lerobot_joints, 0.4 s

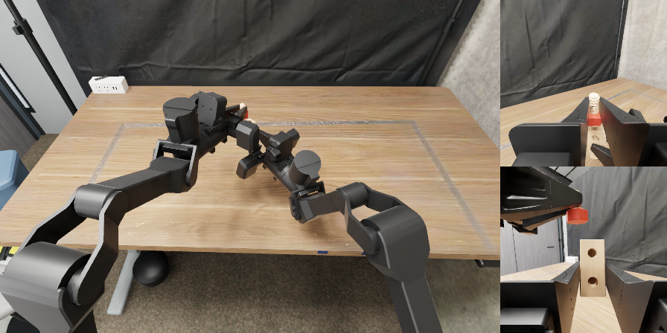R joints 21 140 80 76 -19 7, 560 23 153, 74 62 25, 65 -76 -4, 22. L joints -14 115 77 35 21 0, 556 44 233, 81 -58 -4, -58 -81 1, 9. Camera 21 18 620, 67 1 -74, -1 -100 -2
{"right_j1.pos": 21.0, "right_j2.pos": 140.1, "right_j3.pos": 80.2, "right_j4.pos": 75.8, "right_j5.pos": -18.6, "right_j6.pos": 7.4, "right_grip.pos": 26, "left_j1.pos": -14.4, "left_j2.pos": 114.8, "left_j3.pos": 77.0, "left_j4.pos": 35.4, "left_j5.pos": 21.5, "left_j6.pos": 0.4, "left_grip.pos": 11}

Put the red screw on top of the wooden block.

{"right_j1.pos": 20.1, "right_j2.pos": 133.7, "right_j3.pos": 76.2, "right_j4.pos": 61.4, "right_j5.pos": -19.0, "right_j6.pos": 4.1, "right_grip.pos": 0, "left_j1.pos": -13.1, "left_j2.pos": 112.3, "left_j3.pos": 75.6, "left_j4.pos": 34.3, "left_j5.pos": 22.2, "left_j6.pos": 0.4, "left_grip.pos": 0}
